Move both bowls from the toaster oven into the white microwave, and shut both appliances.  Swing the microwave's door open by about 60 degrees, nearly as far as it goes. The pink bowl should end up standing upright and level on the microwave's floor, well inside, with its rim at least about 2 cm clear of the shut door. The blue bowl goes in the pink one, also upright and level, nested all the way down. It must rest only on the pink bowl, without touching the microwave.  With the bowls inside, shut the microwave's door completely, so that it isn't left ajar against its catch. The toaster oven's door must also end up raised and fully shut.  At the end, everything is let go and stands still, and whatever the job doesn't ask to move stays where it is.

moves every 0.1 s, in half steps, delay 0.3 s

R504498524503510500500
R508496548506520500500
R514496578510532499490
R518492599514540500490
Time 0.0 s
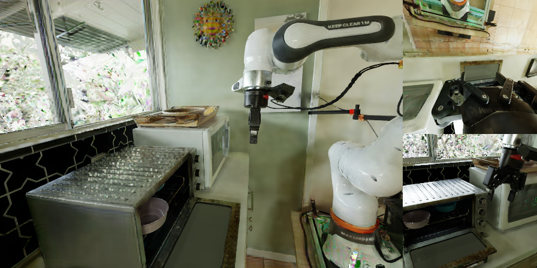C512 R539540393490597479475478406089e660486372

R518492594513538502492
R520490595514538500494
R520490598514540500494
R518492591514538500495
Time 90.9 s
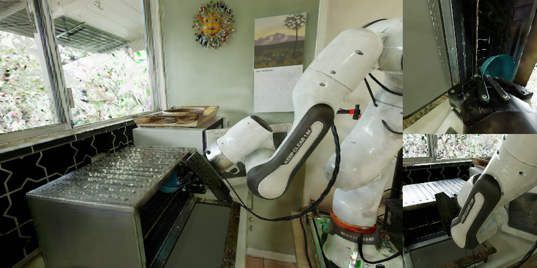C512 R476575394428565523438424520005e608476359

R496490501
R496490501
R496490501
R496490501
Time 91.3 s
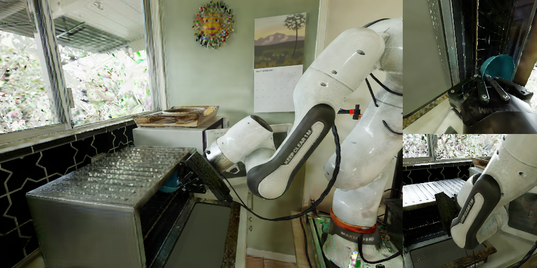C512 R476575394428565524438424520005e608476359

R496490501
R496492501
R496492501
R496494501
R496494501
R496494501
R497494500
R497496500
R497496500
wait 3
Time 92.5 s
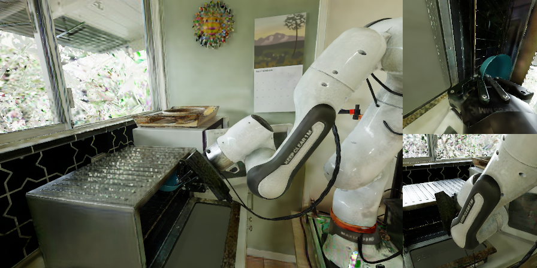C512 R475574394427564524439423519007e608477358

R507500496496500493493
R516498493495500486493
R524498490493500479493
R528500489493498473493
R533504488495498469493
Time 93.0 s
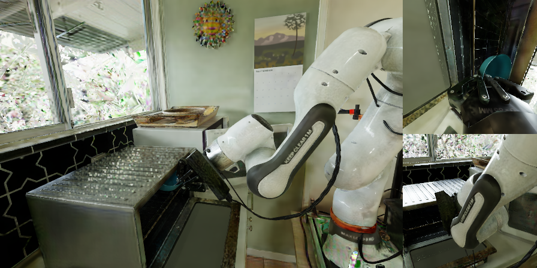C512 R475573394427564524439423520007e609476359

R537508486495496466493
R541512485495496466492
R546518484494494465492
R554524481492494463492
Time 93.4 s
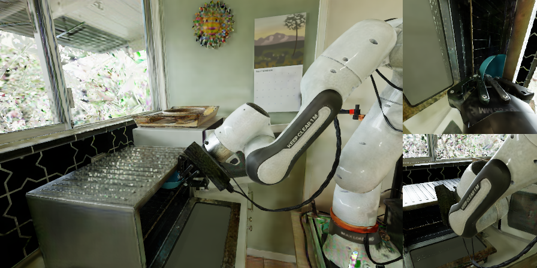C512 R478571394433571521433430525008e616475362

R563530478492494460491
R587534475494490465491
R609538469496486467491
R612542469499484473491
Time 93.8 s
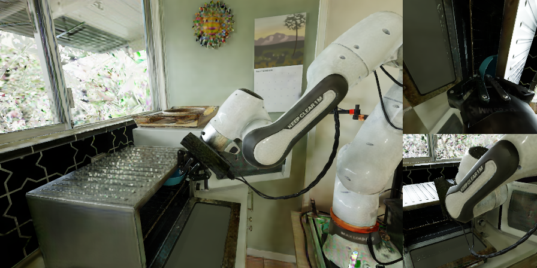C512 R480567393441579519426438527009e622475363

R622546468499484476491
R625550468500484477490
R622554471502484479490
R614554474502484479490
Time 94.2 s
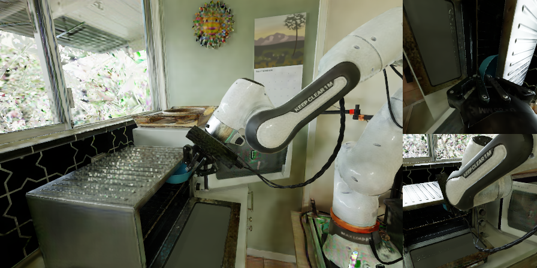C512 R487564392446583515421444527010e631476363

R602554476500486480490
R582554479500488480490
R574554481500488480490
R568556481500488480490
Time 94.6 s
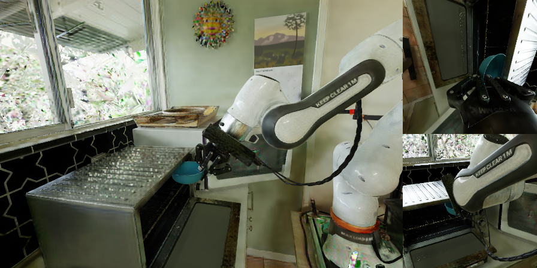C512 R497563390447584513420446524011e642480361

R565556481500488480490
R565556481500488480490
R565554481500488480490
R565554481500488480490
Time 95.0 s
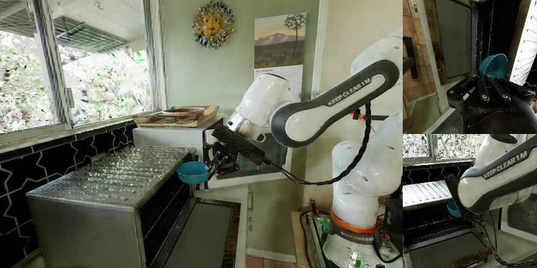C512 R502563390447584512419446523011e648482361

R565564481499490479500
R567590480498490472500
R565608481496490467500
R563616481496490465496
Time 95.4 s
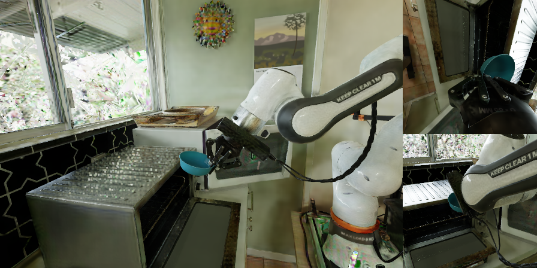C512 R504557389443581513421442521004e653485360

R560618481496490465496
R558616483495490463496
R548600484496492470496
R530568488496496479496
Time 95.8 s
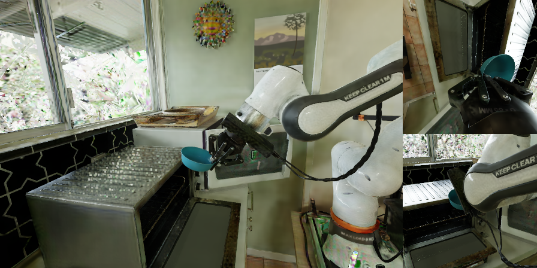C512 R505556389442581513422441520004e656487359

R514536492497498489496
R501512496
hold
R496494499
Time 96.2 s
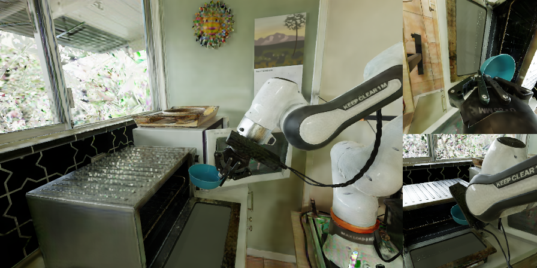C512 R512569387453588510414452518004e656486361

R496492499
R496492499
R497492500
R499494501
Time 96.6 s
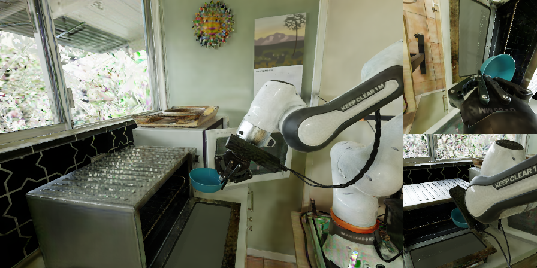C512 R512571387454588510413453518004e655485361

hold
hold
hold
hold
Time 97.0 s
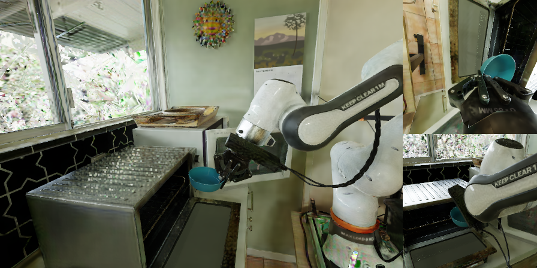C512 R512570387454588509414453518004e655485361

R506522503499502490496
R510546502496502482496
R511568500495500474496
R507576499493500470496
R501564499495500474496
R494556500496500479496
